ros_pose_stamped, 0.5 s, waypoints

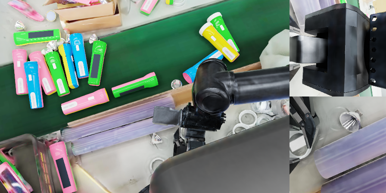R 241 -120 28, 0 0 -100, 88 -47 0, 48. L 237 -115 18, 79 -36 -50, -42 -91 0, 56. Camera 137 71 916, 28 -10 -95, -32 -95 0
right_pose: {position: {x: 0.2411, y: -0.1203, z: 0.0281}, orientation: {x: -0.856, y: -0.517, z: 0.002, w: 0.000}}
right_gripper: {position: 0.0478}
left_pose: {position: {x: 0.2373, y: -0.1147, z: 0.0185}, orientation: {x: 0.845, y: -0.187, z: 0.489, w: 0.108}}
left_gripper: {position: 0.0555}

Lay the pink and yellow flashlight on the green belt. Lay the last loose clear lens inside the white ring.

right_pose: {position: {x: 0.2431, y: -0.1201, z: 0.0284}, orientation: {x: -0.856, y: -0.516, z: 0.000, w: -0.001}}
right_gripper: {position: 0.0628}
left_pose: {position: {x: 0.2373, y: -0.1149, z: 0.0186}, orientation: {x: 0.845, y: -0.186, z: 0.490, w: 0.108}}
left_gripper: {position: 0.0514}
